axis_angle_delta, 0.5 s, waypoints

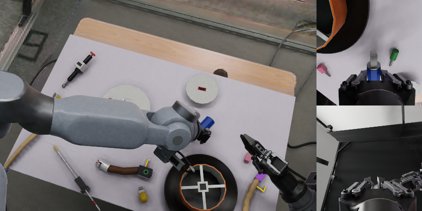R 453 -95 208, 40 85 35, 12 33 -94, 16. L 504 5 51, 41 -23 -88, 42 91 -4, 30. Camera 156 30 983, 37 12 -92, 32 -95 0

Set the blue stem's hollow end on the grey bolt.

right rotation: -0.78 0.41 -0.48 0.1; gripper: 1.7
left position: 0.0 5.2 4.0; rotation: -0.46 0.57 0.68 30.7; gripper: 0.0
